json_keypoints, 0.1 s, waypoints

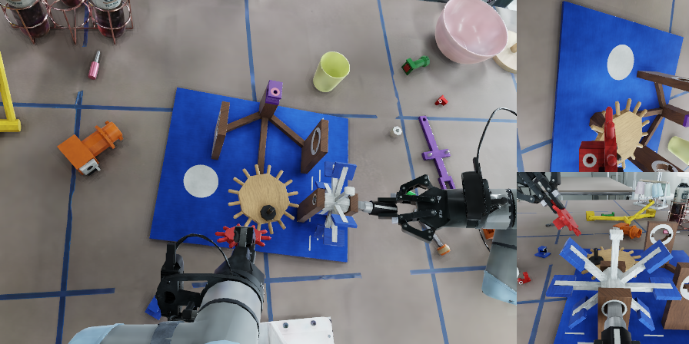R 323 -226 132, 15 86 -49, 99 -16 1, 29. L 255 70 193, 56 -31 -77, 81 0 58, 10. Camera 152 199 850, 32 -22 -92, -8 -98 20
{"right": {"points": [305.3, -329.4, 190.8, 298.7, -222.1, 132.1, 346.9, -229.9, 132.8]}, "left": {"points": [187.8, 106.5, 285.9, 266.6, 69.8, 201.9, 242.4, 69.8, 184.4]}}

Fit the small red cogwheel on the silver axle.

{"right": {"points": [306.2, -328.6, 191.9, 313.0, -224.0, 132.6, 332.9, -227.2, 132.7]}, "left": {"points": [254.5, 35.6, 352.3, 308.8, 20.2, 246.0, 291.7, 11.6, 240.3]}}
